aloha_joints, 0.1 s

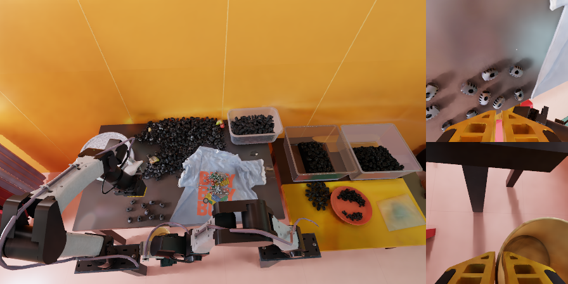R joints 89 124 56 17 7 -7, 24 156 -44, 12 62 -77, 99 1 16, 5. L joints -11 81 49 -60 24 0, 196 204 87, -10 -40 -91, -16 -90 41, 3. Camera -133 -35 885, 56 -4 -83, -6 -100 0
[-0.194, 1.406, 0.864, -1.054, 0.424, -0.006, 0.04, 1.553, 2.168, 0.981, 0.289, 0.118, -0.126, 0.05]

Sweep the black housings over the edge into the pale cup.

[-0.165, 1.569, 0.842, -0.946, 0.581, 0.125, 0.03, 1.510, 2.210, 1.076, 0.246, 0.018, -0.222, 0.00]
